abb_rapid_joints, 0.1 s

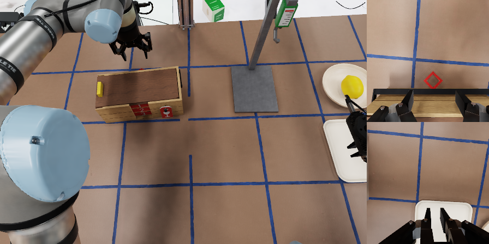R joints 59 -107 129 -114 -90 234, 360 -439 180, 0 0 -100, 100 8 0, 19. L joints -95 -132 -65 -72 90 -10, 749 182 127, 0 0 -100, 9 -100 0, 72. Camera 177 -12 798, 42 4 -91, -2 -100 -5
T_ROB_R: MoveAbsJ [58.7,-107.0,129.4,-113.6,-90.0,233.8], vmax, fine, tool0;
T_ROB_R: g_MoveTo 18.9;
T_ROB_L: MoveAbsJ [-94.6,-131.9,-65.0,-72.2,90.3,-10.0], vmax, fine, tool0;
T_ROB_L: g_MoveTo 71.9;

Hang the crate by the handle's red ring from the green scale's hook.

T_ROB_R: g_MoveTo 18.3;
T_ROB_L: MoveAbsJ [-94.7,-132.4,-65.8,-71.1,90.3,-9.9], vmax, fine, tool0;
T_ROB_L: g_MoveTo 72.3;
